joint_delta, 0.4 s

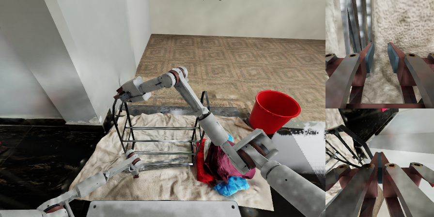R joints 153 -104 -124 -67 40 70 -101, 642 209 596, 43 70 -57, 30 49 82, 0. L joints -102 -94 138 -59 -1 67 34, 526 173 40, 11 2 -99, -98 -15 -11, 25. Torso joints 106. Base. Camera 113 1 1051, 71 0 -71, 0 -100 0

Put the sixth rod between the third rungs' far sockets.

L494498506509502494495501 B500500500
